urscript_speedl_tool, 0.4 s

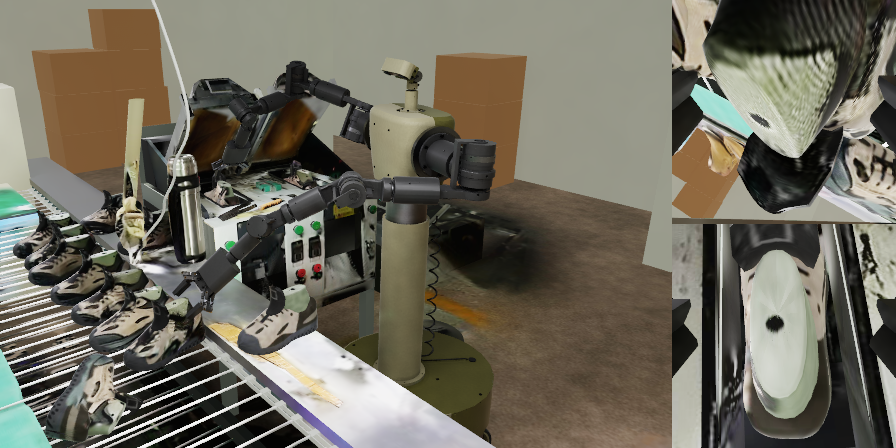R -453 650 2375, -39 76 52, 84 6 54, 77. L -447 809 1526, -72 67 -14, 56 45 -70, 76. Camera 897, 0 34 94, 100 0 0

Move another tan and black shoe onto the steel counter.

speedl(in_tool([0.000, 0.000, 0.000, 0.00, 0.00, 0.00]), a=5) # right
rq_move(1) # right
speedl(in_tool([0.004, -0.002, 0.014, 0.00, 0.03, 0.03]), a=5) # left
rq_move(79) # left
